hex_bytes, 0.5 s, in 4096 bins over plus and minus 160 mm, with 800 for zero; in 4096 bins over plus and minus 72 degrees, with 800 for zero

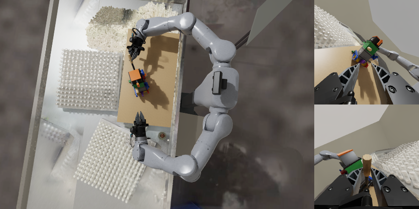R -177 956 370, -35 -5 -93, -84 46 29, 18. L -113 952 6, -9 17 98, 69 -70 18, 30. Camera 1167, 0 100 7, 100 0 0

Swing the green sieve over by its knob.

90A5EB9E17646B66DCFFF7FE8038048008008009FC
